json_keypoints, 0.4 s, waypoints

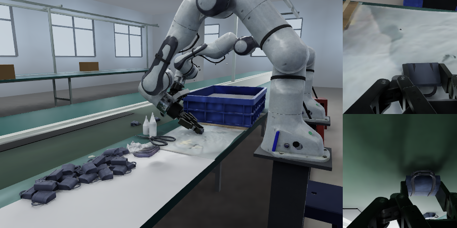R 747 -122 26, -4 67 -74, -100 -6 1, 40. L 353 261 19, -81 -16 -56, -19 98 0, 42. Camera -114 1270 335, 51 -83 -22, -85 -52 0
{"right": {"points": [752.5, -202.2, 115.2, 777.4, -120.1, 26.0, 717.1, -123.6, 26.4]}, "left": {"points": [450.4, 280.7, 86.5, 346.8, 291.8, 19.4, 358.7, 230.8, 19.6]}}

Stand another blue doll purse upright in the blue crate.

{"right": {"points": [735.2, -199.9, 196.7, 737.5, -120.8, 105.9, 718.4, -116.9, 111.1]}, "left": {"points": [450.8, 283.2, 111.9, 354.3, 272.5, 40.7, 358.1, 252.4, 41.5]}}
